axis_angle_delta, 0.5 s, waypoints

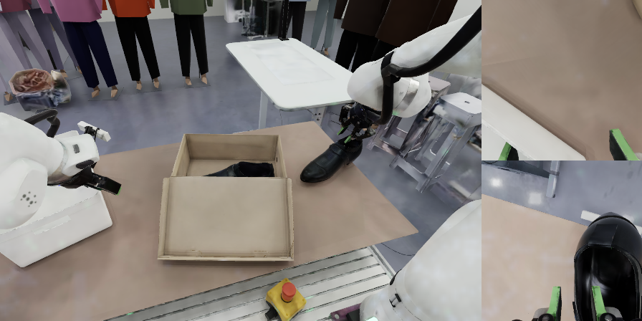R 499 -555 106, 31 9 -95, -91 -26 -32, 32. L 465 227 103, 41 -19 -89, -52 -85 -7, 83. Camera -83 2 617, 72 -22 -66, -28 -96 1

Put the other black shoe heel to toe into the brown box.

right position: 1.2 0.3 -3.2; rotation: 0.26 -0.97 0.03 0.2; gripper: 3.2
